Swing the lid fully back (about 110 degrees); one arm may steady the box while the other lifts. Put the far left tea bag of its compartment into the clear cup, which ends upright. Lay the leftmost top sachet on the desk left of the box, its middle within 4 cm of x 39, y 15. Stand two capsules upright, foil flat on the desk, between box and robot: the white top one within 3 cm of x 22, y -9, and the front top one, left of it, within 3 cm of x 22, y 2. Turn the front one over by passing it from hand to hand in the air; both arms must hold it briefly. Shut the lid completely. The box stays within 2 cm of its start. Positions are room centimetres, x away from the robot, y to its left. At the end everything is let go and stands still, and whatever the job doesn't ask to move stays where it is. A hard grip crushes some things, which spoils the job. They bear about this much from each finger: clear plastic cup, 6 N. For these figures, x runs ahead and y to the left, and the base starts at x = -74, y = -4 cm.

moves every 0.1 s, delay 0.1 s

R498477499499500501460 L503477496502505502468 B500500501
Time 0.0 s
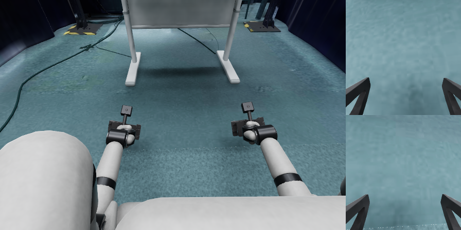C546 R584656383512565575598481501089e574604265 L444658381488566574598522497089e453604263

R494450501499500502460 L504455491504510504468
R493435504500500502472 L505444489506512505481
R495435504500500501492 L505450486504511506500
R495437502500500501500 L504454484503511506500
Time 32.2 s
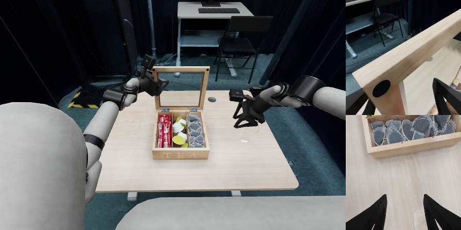C546 R558623355452587508517500599045e614552271 L490604404565526571573504432065e446586281

L502501520494496490500
L504502518495497491500
R489501509501500499500 L503502516495498492505
R478503517502500498500 L503502514496498492505
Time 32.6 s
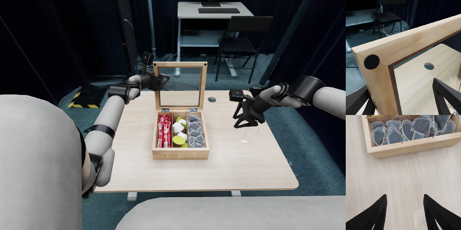C546 R558623355452587508517500599045e612554273 L490606412564525573576489436067e453584287

R468503522502500497500 L503500510498499494500
R468500525503500497500 L503499506499500496500
R469499526504500497500 L503499505499500497500
R479500516 L502499503
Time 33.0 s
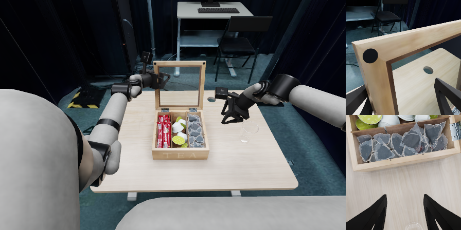C546 R546625364455589512517496598045e606559280 L490607416564524573577482438070e456582291

R478501515502500498500 L497496496500500498507
R477502521502501496500 L492495489501500499507
R470501525503501496500 L488494487
R475497517503499498500 L489501490
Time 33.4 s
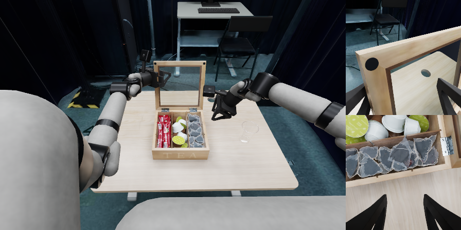C546 R537627371459590514517493598045e598562286 L489603413565521573576482437076e454583289

R477500517503500498500 L487503488
R478506521503501496500 L485500485
R471507523502500496500 L482499484
R473509518 L474504482
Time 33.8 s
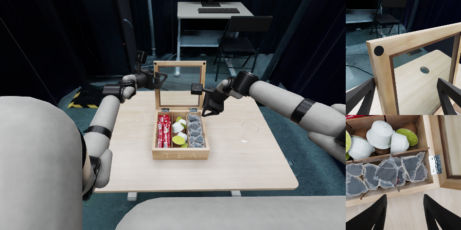C546 R529631378462591517518489598045e588565292 L485603408565521573576482437076e449586284

R481513515502499499500 L467507479498499501500
R488516510 L469509480497499501500
R493517509 L478513477495496505495
R493520507 L484517472493493509495
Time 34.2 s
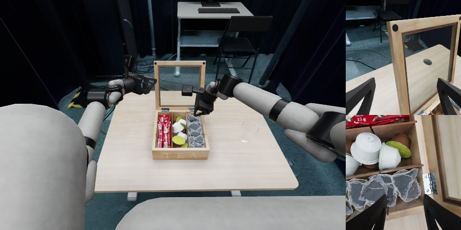C546 R524637383464591518517487598045e579567296 L473605401562527574579483441074e443588276

R493513505 L490515479495495507492
R495505502 L490519479493495507492
R497498502 L489522474490492510492
R499497502 L492521470491491512492
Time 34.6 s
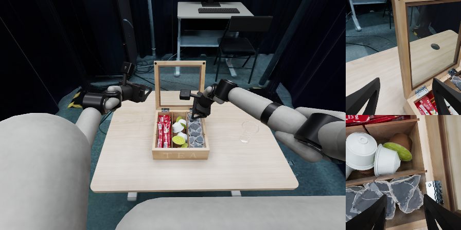C546 R523641384463591518517488598045e575569297 L470612392551541576585487450062e439591269

R500497502 L492521473492492511492
R500497502 L494516481494495507492
R500497502 L495513485495496506492
R499498501 L496512486495496506492
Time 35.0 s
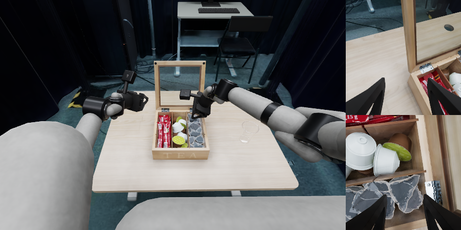C546 R523641384463591518517487598045e575569297 L467617384538553576591493459048e438593263

R499498501 L498511486495496505492
L498511487496497505492
L499508490497498504492
L499507491497498503492
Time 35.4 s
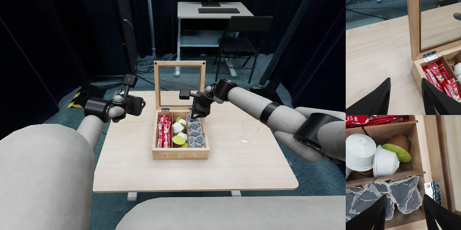C546 R522641384463591518516487598045e575569297 L466620380531559574593496464035e438594262

L498507492498498503492
L499506492498499503492
L499507491497499503495
L499506493498498503500
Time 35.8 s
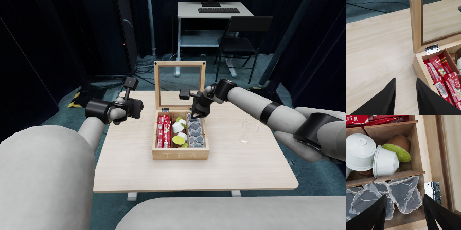C546 R522641384463591518516487598045e575569297 L465622378527563573594499466023e438594261

L500504496
L501503497
L501502498
L501502498
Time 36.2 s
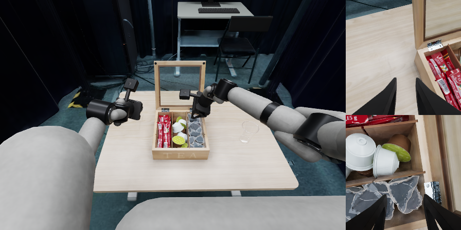C546 R522641384463591518517487598045e575569297 L465623377525564573594500467023e438595260

L501502498
L501501498
hold
hold
hold
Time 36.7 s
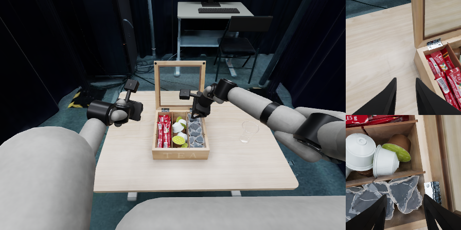C546 R522641384463591518517487598045e575569297 L465624376525564573594500467023e438595260

hold
R501508500500501500500
R502517501
R501517500
R498515498500501501500
R497511500
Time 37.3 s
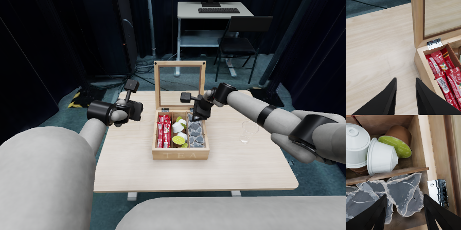C546 R524647385464591519518487597045e573570297 L465624376525564573594500467023e438595260

R498511501
R498507500500499500495
R498502500500500500495
R499499500500500500495
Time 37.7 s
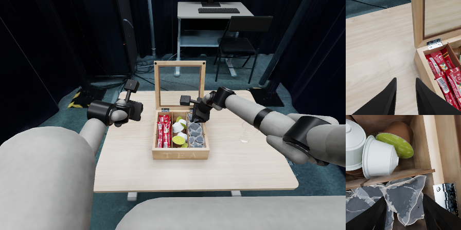C546 R523650385464591519518487597040e571571297 L465624376525564573594500467023e438595260

R500499500500500500495
R500499500500500500495
R500499500500500500495
R500499500500500500495
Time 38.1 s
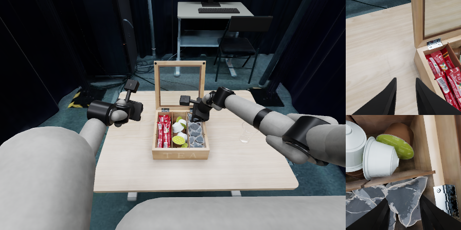C546 R523650385464591519518487597034e570571297 L465624376525564573594500467023e438595260

R500499500500500500495
R500499500500500500495
R500499499500500500495
R500499500500500500495
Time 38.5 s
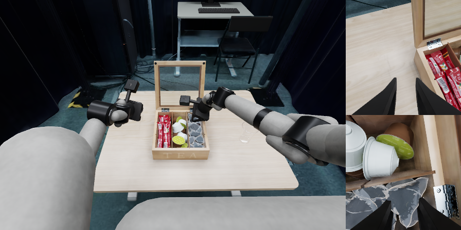C546 R523650385464591519518487597026e570571297 L465624376525564573594500467023e438595260

R500498500501500500495
R500499500500500500495
R499499500500500500495
R499499500500500500508
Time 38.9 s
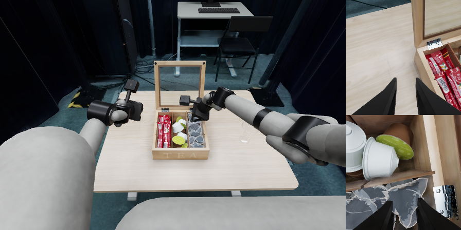C546 R523650385464591519518487597025e571571297 L465624376525564573594500467023e438595260

R501491499
R502482499
R503477498
R507475499
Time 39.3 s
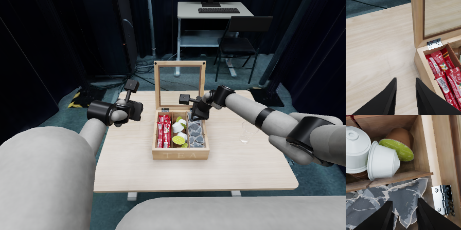C546 R523645384464591520518486597025e574570297 L465624376525564573594500467023e438595260

R510471497
R512467494
R513470495
R521476493501501502500
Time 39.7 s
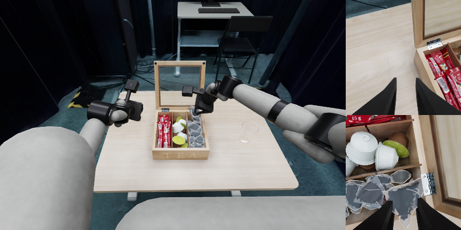C546 R526633384464591520518486597025e582566295 L465624376525564573594500467023e438595260

R527480489501502505500
R533485490501503504500
R538493490502504504500 L504501500498498501500
R536496488503503506500 L508502499496496502500
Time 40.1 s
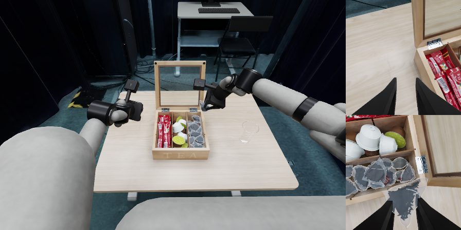C546 R536625380458588524522485596025e594564289 L465624376523565572595501468023e439595261

R536498488503503506500 L512502499496496502500
R537499488503504506500 L513500501495494503500
R535497488504503507500 L515503501493493504500
R535498488503503506500 L519503501494493503500
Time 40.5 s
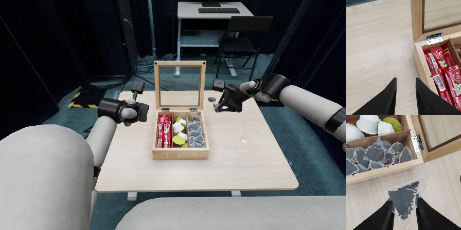C546 R550623376450581530527482594025e605563279 L471627375515572568597503476023e446598264

R536499487503503506500 L517503500494492503500e538509513
R534497487504503506500 L518504499493492503500e544509513
R535498487503503506500 L521504499493492502500
R535498487503503506500 L521506499492493503500
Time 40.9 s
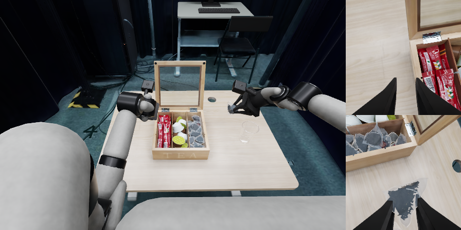C546 R564622372445575536533480592025e613561270 L477628375502578562599507487023e461600270

R535497488503503506500 L519506499492492504500
R533497488503503506500 L519505499493493504500e542498511
R521500492501502504500e506498487 L514500501496496501500e530498506
R517504493501502503500e504501490 L513505500497498500500
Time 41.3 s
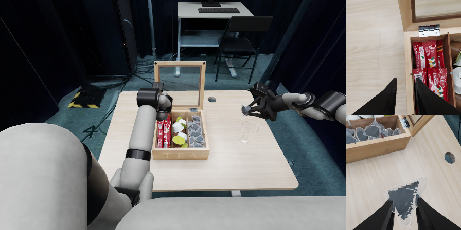C546 R576620368441569542538478590025e617558263 L483629375492583556599512496023e474601274

R516506492501502504500 L508514497495498503500
R518507491501502504500 L507514497495498504500
R519505494501502502500 L507508499497499503500
R511501498 L505503500e516498500
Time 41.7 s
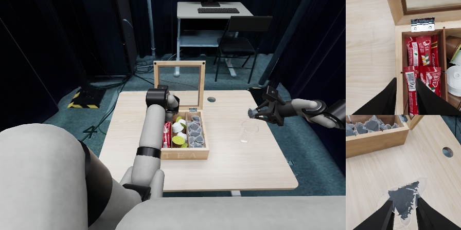C546 R581622365438565544540478589025e618559260 L485635374487586550599517498023e480600275

R504504500 L503505501499499502500e516499499
R500506500 L507507499
R500507500 L505506499498500501500
R499508500 L502507499498500502500
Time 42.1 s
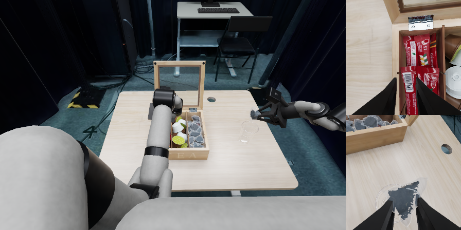C546 R582624365438565544541478589025e618559259 L485637373484586548598519498023e484600275

R500508500 L502506500499500502500
R499508499 L502505501500500502500e514498498
R499507499 L502503501e515498498
R499504499 L507503500
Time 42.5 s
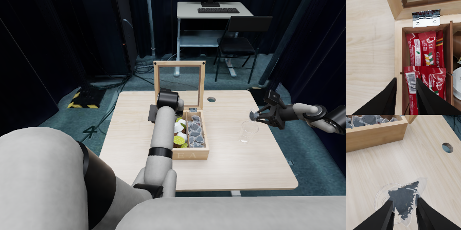C546 R582626365438565545541478588025e618561260 L485639373480586548597523499023e486599275

R499502499 L505501501
L503501501
L502500501
hold
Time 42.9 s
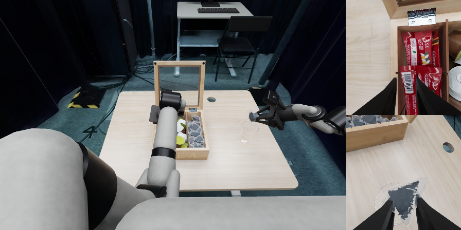C546 R582627365438565545541478589025e618562260 L486640373481586548597523499023e487599274

hold
hold
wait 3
R500506500 L500503496
R500513499 L499507492
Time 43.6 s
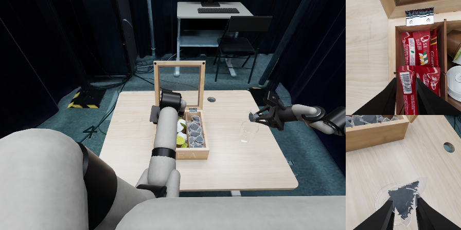C546 R582628365438565545541478589025e617563260 L486640373481586548597522498023e488600274

R498516498 L499509490
R498515498 L499508490
R498510500 L498507492e507503490
R499508501 L497507493e508502491
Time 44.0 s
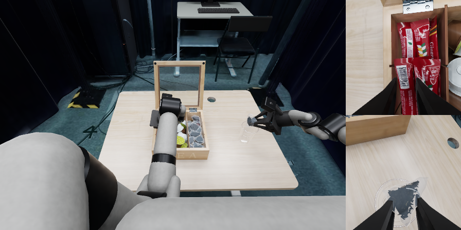C546 R582634365438565545541478588025e615566260 L485644370481586547597523498023e488601271

R499508500 L500507494
R499508499 L500508495
R499505499 L498504497
R498502499 L498504499
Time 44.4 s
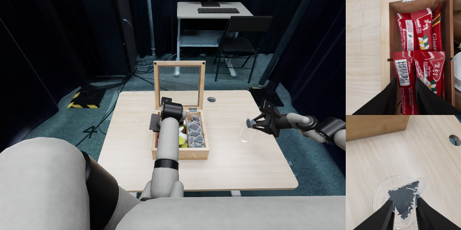C546 R582637365439564545542478588025e614569261 L486647369482586547598522498023e490602268

L499506499
L499504499
L498507497
L497509497e507499498
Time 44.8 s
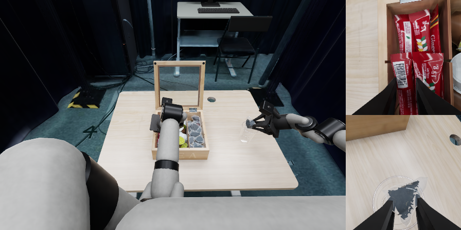C546 R582637365438564545542478588025e614569261 L486647369482585549598522497023e490602268

L496509496e507499498
L497509494
L498507494
L499507494
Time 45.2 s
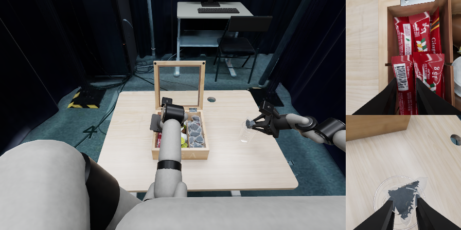C546 R582638365438565545541478588025e614569261 L486647370482585550598522498023e492602268

L499507494
L499507494
L499506495
L499505496
L499505496
L498505496
L499504496
L499504496
L498504496
L498504496
L499503496
L498503497
L499503497
L499503497
L498503497
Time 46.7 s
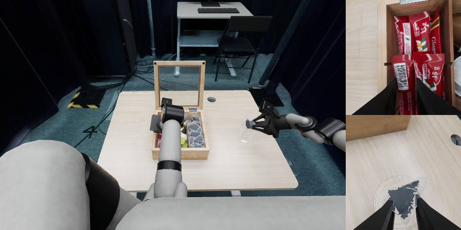C546 R582638365438565545541478588024e614569261 L486648370482585550598522498023e492602268

L499503497
L498503497
L498503497
L499503497
L498503497
L499502497
R500499500500499500516 L499498498
R501499500500500500516 L499494498
R503493499501500501509 L499491499
R507486497 L500487501
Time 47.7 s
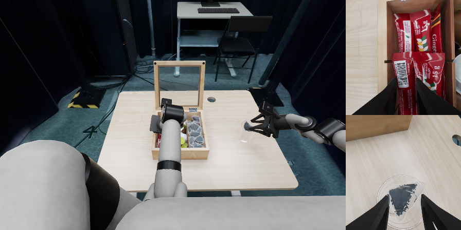C546 R582638364438565544541478589039e615568260 L486648369482586548598521498023e492602268

R509482496 L501488503
R508479498 L500489505
R505478498 L500488505
R504479499 L500489505
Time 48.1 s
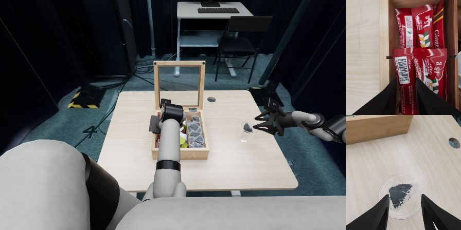C546 R583631363436564543539478589039e617564259 L485648368482587546598521498023e491602268

R505482501 L500489505
R505485501 L500491505
R503487501 L501493504
R503488502 L501494503
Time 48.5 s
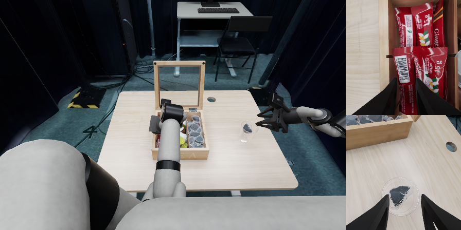C546 R584626362436564543539479589039e619559258 L485648368482587546598521498023e491602268

R503489502 L500495503
R503488503 L500497502e506497501
R503488503 L500498501e507497500
R503489503
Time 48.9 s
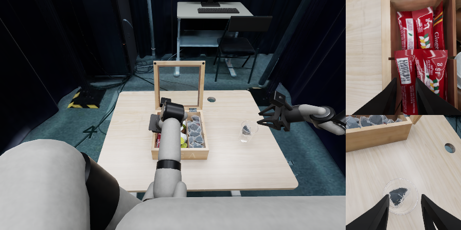C546 R584623361437564543540479589039e620557258 L485646368481586547597523498023e492602268

R503491503
R503494503
R502495503
R501495503
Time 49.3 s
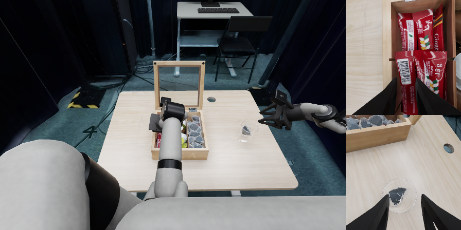C546 R584622361437564543539479589039e620556257 L485646369481586547597523498023e492602268

R501495503
R501496503
R502496502
R501497501
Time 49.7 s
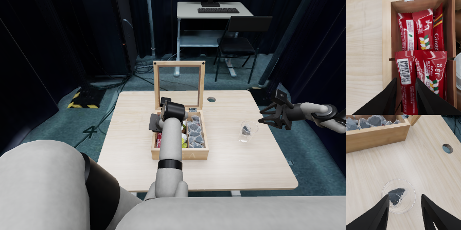C546 R585622362437564544540479589039e620555257 L485646368481586547597522498023e492602268

R500498501
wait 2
L499500500
hold
L499502499
L499504499
